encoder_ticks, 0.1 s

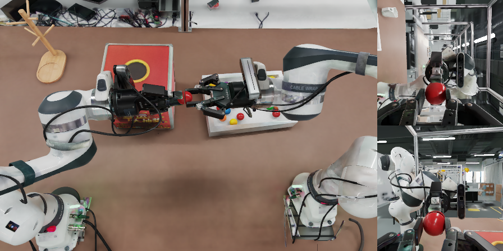R joints 56 -29 -4 -151 125 132 -138, 238 -18 477, -1 100 2, 100 1 1, 35. L joints -35 -29 -17 -151 -128 125 43, 237 15 478, 1 -100 1, 0 1 100, 34. Camera -73 23 1027, 38 -5 -92, -9 -100 2
2690,1718,2001,330,3475,3548,474,35,1651,1719,1856,333,590,3476,2535,34

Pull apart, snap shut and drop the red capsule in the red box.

2694,1728,2011,342,3485,3552,473,0,1648,1732,1847,345,584,3477,2540,0
